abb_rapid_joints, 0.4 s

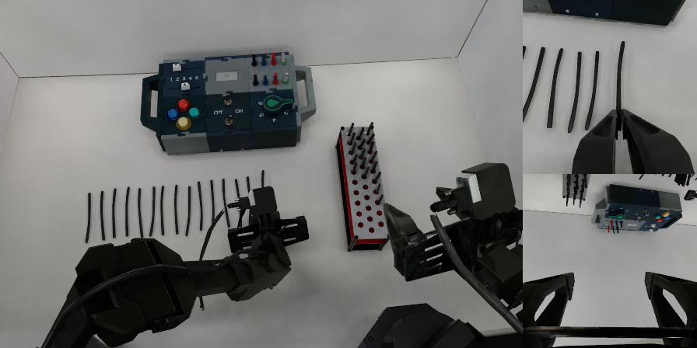R joints 31 -72 46 -17 63 21, 168 -247 385, 79 22 -57, -23 97 6, 71. L joints -66 36 22 -101 -44 41, 301 -61 44, 74 0 -68, 5 -100 5, 3. Camera -31 -39 931, 43 -2 -90, -9 -100 -2
T_ROB_R: MoveAbsJ [31.2,-72.4,46.5,-16.7,63.1,20.5], vmax, fine, tool0;
T_ROB_R: g_MoveTo 71.2;
T_ROB_L: MoveAbsJ [-66.5,35.9,21.8,-100.5,-44.2,40.7], vmax, fine, tool0;
T_ROB_L: g_MoveTo 2.9;

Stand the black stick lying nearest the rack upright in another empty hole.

T_ROB_L: MoveAbsJ [-64.3,27.8,27.4,-95.1,-32.7,23.8], vmax, fine, tool0;
T_ROB_L: g_MoveTo 0.0;
